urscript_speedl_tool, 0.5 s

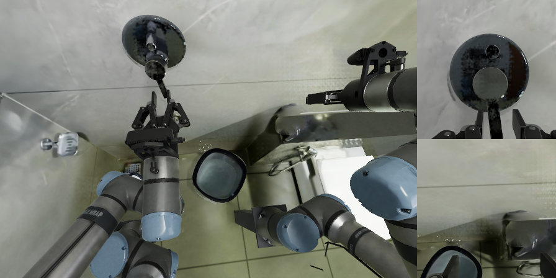R 365 429 294, -3 88 47, 100 -1 8, 88. L -98 388 260, -9 0 100, 99 -10 9, 35. Camera 1457, 6 94 35, 100 -6 0

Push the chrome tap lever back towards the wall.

speedl(in_tool([0.000, 0.000, 0.000, 0.00, 0.00, 0.00]), a=5) # right
rq_move(0) # right
speedl(in_tool([-0.026, 0.001, -0.005, 0.00, 0.00, 0.07]), a=5) # left
rq_move(151) # left
